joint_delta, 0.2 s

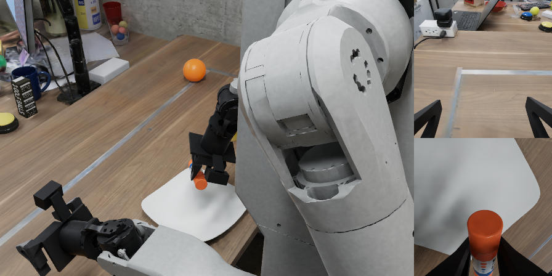R joints -12 -50 58 135 65 -33 79, 308 -90 99, 32 12 -94, 76 55 33, 27. L joints -30 3 3 -127 5 27 0, 451 243 147, 94 -1 -35, 0 -100 2, 89. Camera -124 648 801, 40 -72 -57, -87 -49 0

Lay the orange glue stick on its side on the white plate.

R402559615458590623652486 L499501503503502497502500
